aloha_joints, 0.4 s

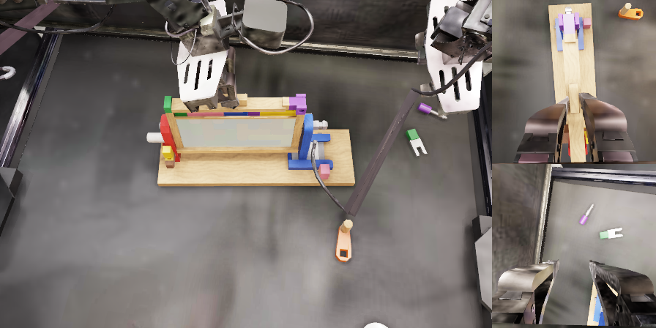R joints -36 -11 32 -26 62 144, 257 -265 167, 39 -10 -92, -91 -20 -36, 37. L joints 24 12 -1 -8 61 21, 173 21 190, -1 -32 -95, -100 -4 2, 10. Camera -168 -42 699, 42 5 -90, 11 -99 -1
[0.420, 0.204, -0.023, -0.133, 1.070, 0.363, 0.15, -0.627, -0.198, 0.554, -0.446, 1.091, 2.519, 0.51]

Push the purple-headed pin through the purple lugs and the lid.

[0.425, 0.217, -0.012, -0.128, 1.080, 0.365, 0.00, -0.922, -0.115, 0.603, -0.175, 0.931, 2.390, 0.51]
